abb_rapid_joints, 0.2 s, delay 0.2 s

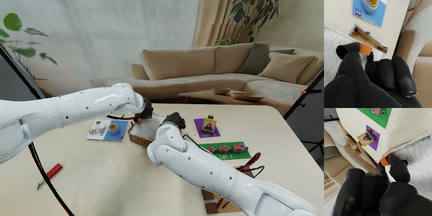R joints -57 -72 29 -99 -108 23 72, 494 -78 159, 19 -18 -96, -95 22 -23, 25, tips -5 -136 190, -4 -167 189, -20 -127 109, -5 -129 101, 11 -125 93. L joints 7 -61 12 -77 41 -14 -33, 561 107 159, -8 31 -95, 89 -41 -21, 22, tips -22 120 189, -25 152 183, -33 122 110, -15 126 104, -3 128 97. Camera 82 -11 704, 72 1 -70, 0 -100 -1
T_ROB_R: MoveAbsJ [-56.6,-72.2,29.4,-98.6,-107.8,23.4,72.2], vmax, fine, tool0;
T_ROB_R: g_MoveTo 24.7;
T_ROB_R: Set_thumb [-5.1,-135.7,190.4];
T_ROB_R: Set_index [-4.5,-167.4,189.3];
T_ROB_R: Set_middle [-19.6,-127.0,109.5];
T_ROB_R: Set_ring [-4.9,-129.2,101.3];
T_ROB_R: Set_little [11.0,-124.5,92.6];
T_ROB_L: MoveAbsJ [7.4,-61.3,12.2,-77.0,41.2,-13.8,-32.7], vmax, fine, tool0;
T_ROB_L: g_MoveTo 22.3;
T_ROB_L: Set_thumb [-22.1,119.9,189.2];
T_ROB_L: Set_index [-24.6,152.3,183.1];
T_ROB_L: Set_middle [-33.4,122.1,109.9];
T_ROB_L: Set_ring [-14.8,125.9,104.4];
T_ROB_L: Set_little [-2.9,128.2,97.2];

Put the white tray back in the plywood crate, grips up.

T_ROB_R: MoveAbsJ [-55.9,-78.3,31.8,-91.8,-111.4,23.3,73.3], vmax, fine, tool0;
T_ROB_R: g_MoveTo 7.1;
T_ROB_R: Set_thumb [-5.3,-135.8,190.4];
T_ROB_R: Set_index [-4.7,-167.7,189.5];
T_ROB_R: Set_middle [-19.7,-127.1,109.4];
T_ROB_R: Set_ring [-5.0,-129.3,101.2];
T_ROB_R: Set_little [10.9,-124.6,92.5];
T_ROB_L: MoveAbsJ [7.0,-64.3,12.8,-68.3,43.6,-20.1,-26.3], vmax, fine, tool0;
T_ROB_L: g_MoveTo 6.1;
T_ROB_L: Set_thumb [-22.0,120.5,189.0];
T_ROB_L: Set_index [-24.9,152.7,183.4];
T_ROB_L: Set_middle [-33.5,122.1,109.8];
